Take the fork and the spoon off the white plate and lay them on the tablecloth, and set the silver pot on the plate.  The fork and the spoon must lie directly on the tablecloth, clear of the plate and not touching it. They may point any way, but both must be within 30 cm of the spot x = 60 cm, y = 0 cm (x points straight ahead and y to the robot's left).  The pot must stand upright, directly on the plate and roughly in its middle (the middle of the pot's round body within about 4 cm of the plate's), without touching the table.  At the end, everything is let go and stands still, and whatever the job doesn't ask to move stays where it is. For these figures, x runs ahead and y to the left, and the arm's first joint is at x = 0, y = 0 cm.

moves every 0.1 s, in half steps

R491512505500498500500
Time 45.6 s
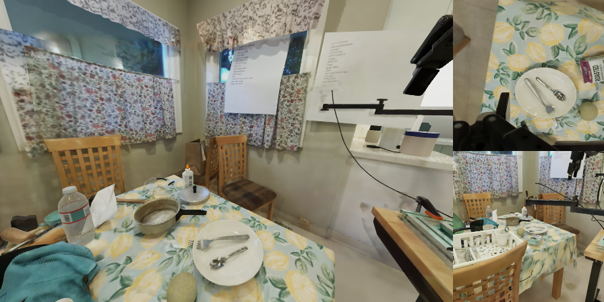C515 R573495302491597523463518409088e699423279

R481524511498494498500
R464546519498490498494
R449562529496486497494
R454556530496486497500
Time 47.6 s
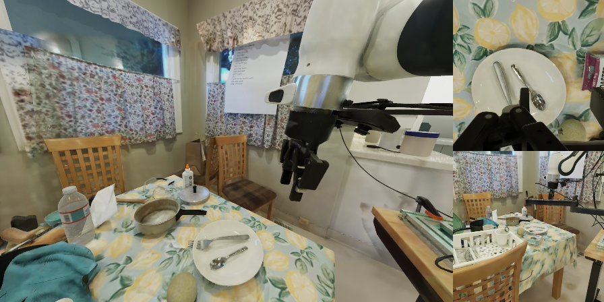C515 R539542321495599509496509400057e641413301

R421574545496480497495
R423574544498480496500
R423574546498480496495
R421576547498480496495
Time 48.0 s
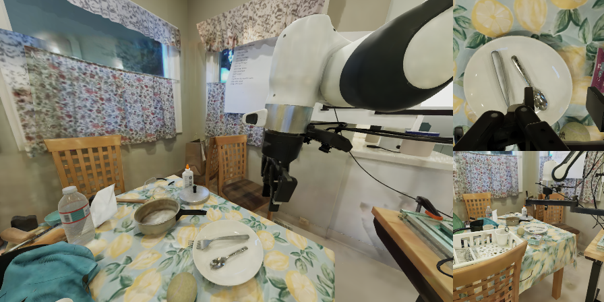C515 R530554326497600506505506400049e626420308

R423576546496480497500
R421576547496480499495
R421576547496480499495
R425572546498482498500
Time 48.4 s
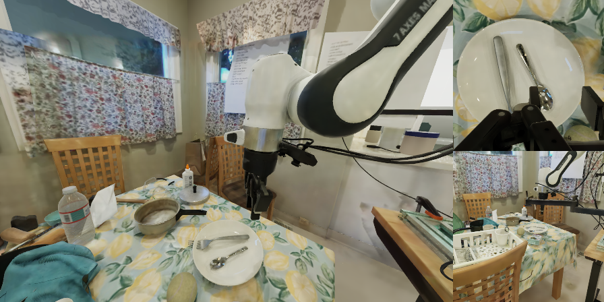C515 R521565331499600503513503401042e615427315

R440554536498484498500
R448544533498486498500
R454536530500488498500
R459530529500488498500
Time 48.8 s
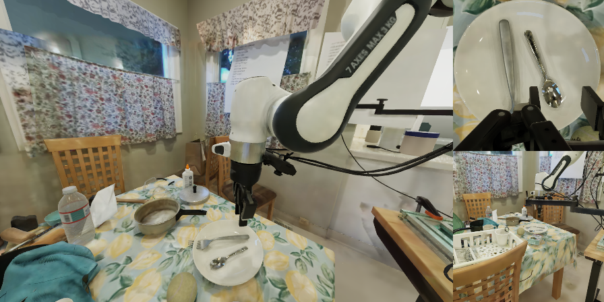C515 R515573334499600501518501402042e607435319

R465526527500490498500
R473522526500490498500
R479514523502492498500
R482510520502492498494
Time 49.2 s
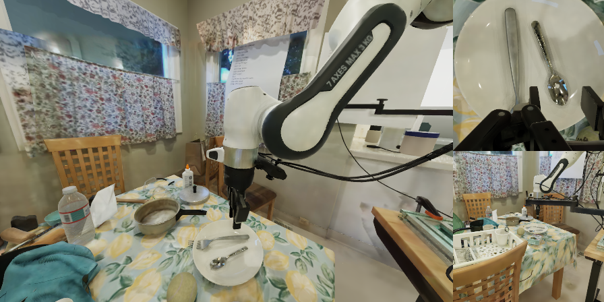C515 R511576335499600500520500402041e604439321

R482508520501492496494
R484510520501492496500
R484510520501492496500
R486508520502492498500
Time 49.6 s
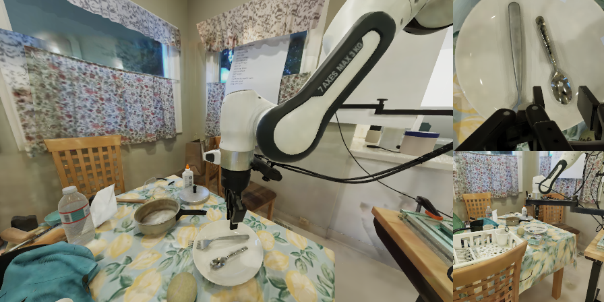C515 R509578336499600500522500402036e602441322

R490504517502494498500
R494500517
R496498515
R498496514
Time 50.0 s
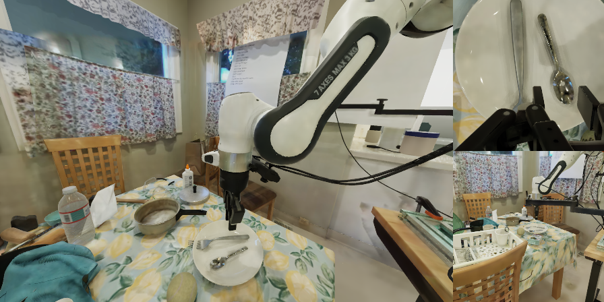C515 R509579337499600500522500403036e601442322

R498496514
R498496512
R499498508
hold
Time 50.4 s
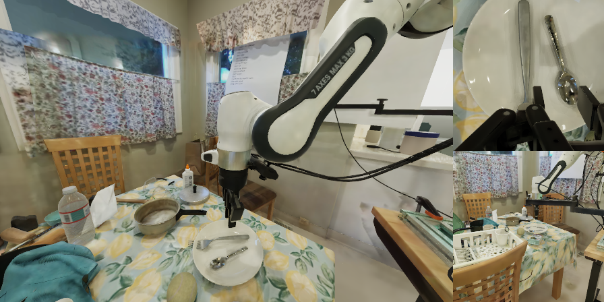C515 R509578338500600500524500403036e601442323

hold
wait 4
R492512503
R487526510
R477550521500498500500
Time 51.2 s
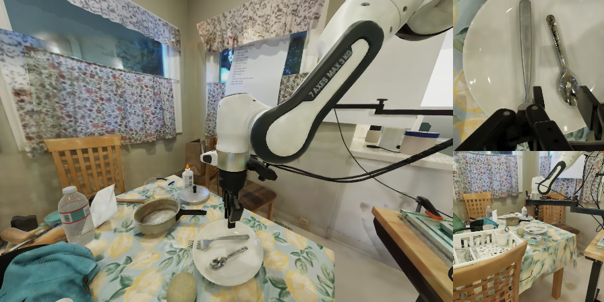C515 R508580339500600500524500403036e600444323

R468570530
R468566530
R468572530
R469568526
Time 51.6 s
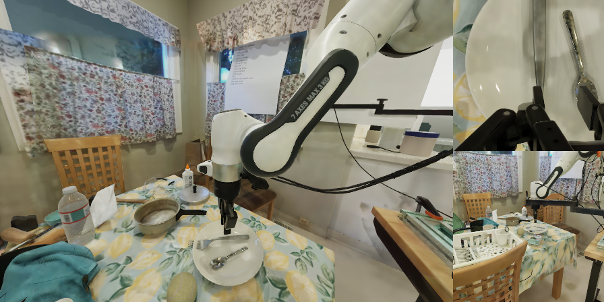C515 R505589342502600500525499403036e596451326

R469564522500498502500
R474544517
R477538513
R483534510
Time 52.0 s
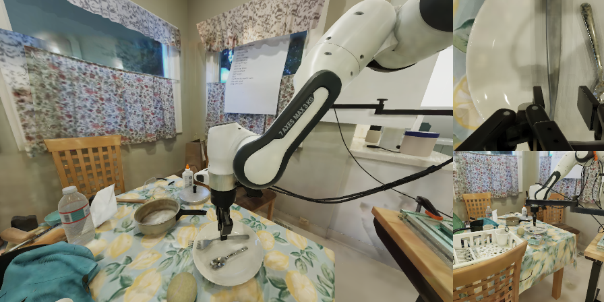C515 R503597344502600499526499403036e593458327

R487530508
R489530506
R489524506
R489522506
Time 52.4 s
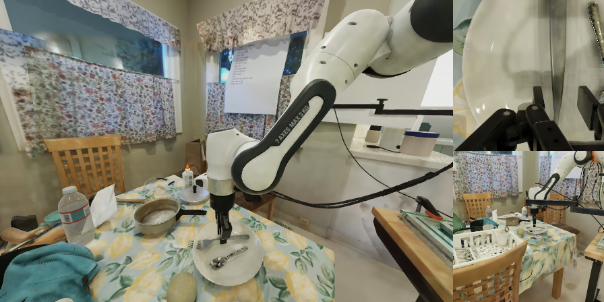C515 R503600344503600499526498403036e591461328

R489520506503500506500
R489518506503500506500
R491516505503500506500
R491514505
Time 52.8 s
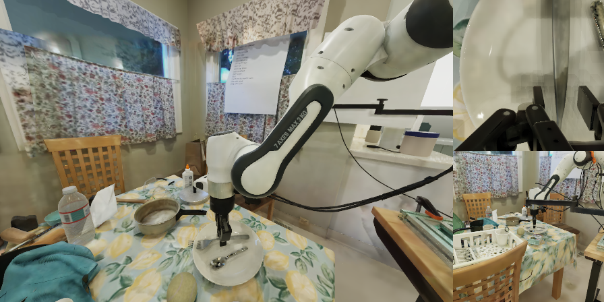C515 R503603344502600499525498403036e591463328

R491512505
R491510505
R490506503
R490504503
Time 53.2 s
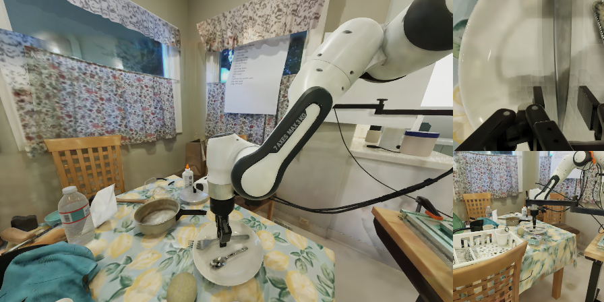C515 R503604344502600499525498403036e591463329

R490504503
R490502503
R492504503
R496502501
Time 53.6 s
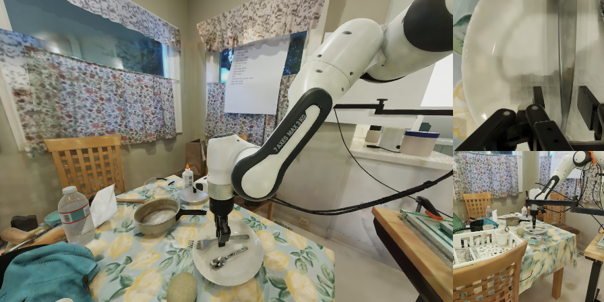C515 R502604345501600500526499403036e590464328

hold
hold
hold
hold
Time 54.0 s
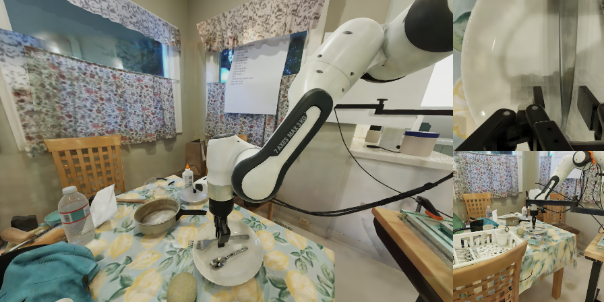C515 R501604345500600500526500403036e590464328

hold
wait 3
R502498500500500500465
R502498500500500500465
R502498500500500500469
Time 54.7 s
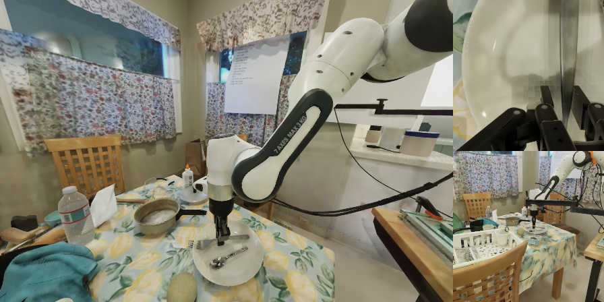C515 R501604345500600500526500403018e590464328

R502498500500500500477
R502498500500500500487
R502498500500500500491
R502498500500500500491
R502498500500500500491
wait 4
R502484500
R502470500
